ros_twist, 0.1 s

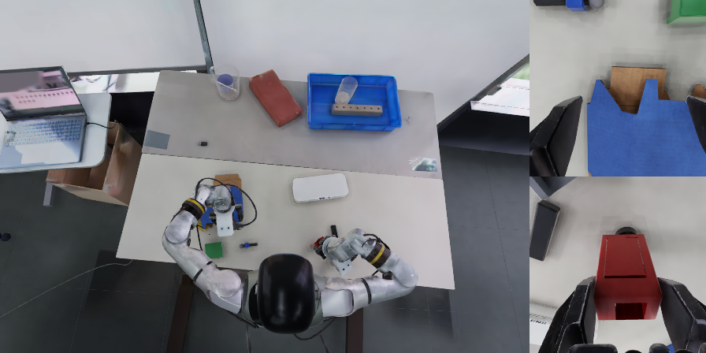R 157 -145 74, 20 18 -96, -62 78 1, 40. L 219 170 69, -26 -6 -96, -16 99 -2, 72. Camera 43 50 1084, 32 0 -95, 3 -100 1

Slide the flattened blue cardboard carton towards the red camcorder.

right_twist: {linear: {x: -0.001, y: 0.000, z: -0.009}, angular: {x: 0.00, y: 0.00, z: 0.00}}
right_gripper: {position: 0.000}
left_twist: {linear: {x: -0.007, y: 0.022, z: 0.000}, angular: {x: 0.10, y: -0.04, z: -0.20}}
left_gripper: {position: 0.071}
